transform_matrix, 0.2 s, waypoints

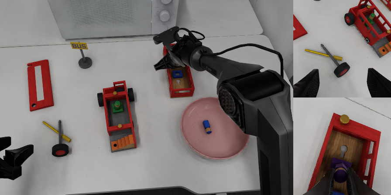R 554 -196 52, 57 -7 -82, 26 -93 26, 15. L 216 224 178, 63 -40 -67, -42 -90 15, 59. Camera 0 -54 693, 53 -4 -85, -7 -100 0
right matrix: 0.783 0.258 0.566 0.554 0.358 -0.931 -0.070 -0.196 0.509 0.257 -0.822 0.052; gripper: 0.015
left matrix: 0.655 -0.421 0.627 0.216 -0.189 -0.895 -0.404 0.224 0.732 0.146 -0.666 0.178; gripper: 0.059

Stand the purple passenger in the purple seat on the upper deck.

right matrix: 0.802 0.269 0.533 0.556 0.350 -0.935 -0.055 -0.198 0.483 0.231 -0.845 0.051; gripper: 0.010
left matrix: 0.655 -0.421 0.628 0.216 -0.188 -0.895 -0.404 0.224 0.732 0.147 -0.665 0.178; gripper: 0.060
